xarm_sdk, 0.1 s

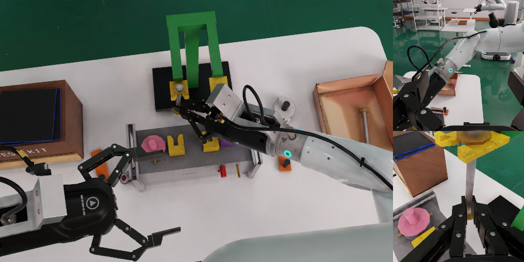R 593 38 210, 51 75 -41, 83 -56 0, 8. L 359 47 462, 16 -98 -9, -99 -16 0, 103. Camera 253 27 980, 34 -3 -94, -8 -100 0
right.set_servo_cartesian([593.0, 38.3, 209.9, -179.5, -65.7, 55.2])
right.set_gripper_position(66)
left.set_servo_cartesian([358.8, 46.6, 461.8, -180.0, -84.8, -80.6])
left.set_gripper_position(850)

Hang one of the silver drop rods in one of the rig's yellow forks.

right.set_servo_cartesian([593.2, 38.4, 210.1, -179.6, -65.8, 55.1])
right.set_gripper_position(0)
